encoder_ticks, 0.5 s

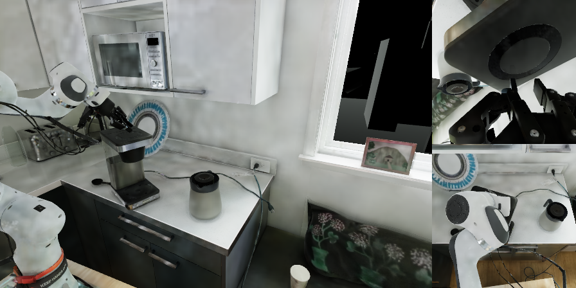R joints -1 -37 11 -138 -25 130 82, 482 23 385, 52 -34 -78, 79 55 28, 30. Camera -283 -719 693, 86 36 -37, 38 -93 -1
2042,1629,2176,476,1764,3522,2978,30

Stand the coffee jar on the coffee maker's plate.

1967,1668,2115,539,1843,3472,3100,47
